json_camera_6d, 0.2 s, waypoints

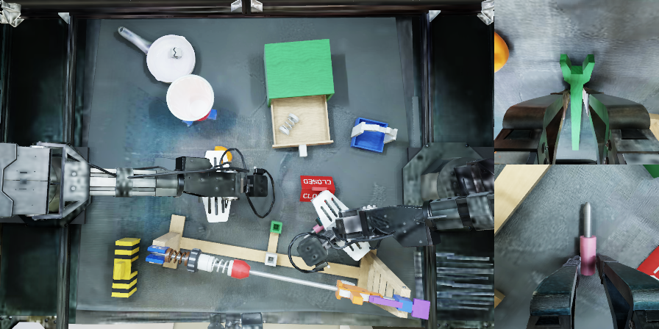R 181 141 817, -18 21 96, -58 -81 6, 15. L -104 53 832, -32 8 95, 4 100 -7, 11. Camera 846, -2 -7 -100
{"right": {"position": [0.181, 0.141, 0.817], "rotation": [-0.796, 0.542, -0.268, -0.576, -0.815, 0.064], "gripper": 0.015}, "left": {"position": [-0.104, 0.053, 0.832], "rotation": [0.948, -0.012, 0.318, 0.037, 0.997, -0.071], "gripper": 0.011}}

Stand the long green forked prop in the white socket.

{"right": {"position": [0.181, 0.141, 0.817], "rotation": [-0.797, 0.542, -0.267, -0.576, -0.815, 0.065], "gripper": 0.000}, "left": {"position": [-0.104, 0.053, 0.830], "rotation": [0.948, -0.012, 0.318, 0.036, 0.997, -0.071], "gripper": 0.000}}
